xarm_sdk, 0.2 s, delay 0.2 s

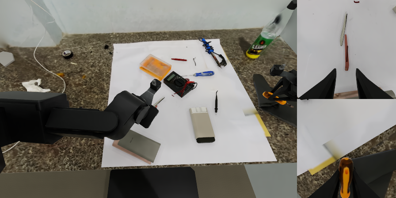R 475 -442 87, 10 21 -97, 88 -48 -1, 20. L 415 35 75, 32 -22 -92, -60 -80 -1, 34. Base. Camera 219 26 516, 50 0 -87, 0 -100 0
right.set_servo_cartesian([475.1, -442.3, 87.4, -179.4, -13.5, 61.3])
right.set_gripper_position(172)
left.set_servo_cartesian([414.9, 35.0, 74.7, -179.4, -22.8, -36.9])
left.set_gripper_position(286)
base.move(0.0, 0.0, 0.0)

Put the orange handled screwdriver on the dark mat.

right.set_servo_cartesian([458.5, -564.2, 76.5, -179.5, -11.6, 67.7])
right.set_gripper_position(57)
left.set_servo_cartesian([410.9, 36.6, 68.1, -179.4, -22.0, -36.8])
left.set_gripper_position(282)
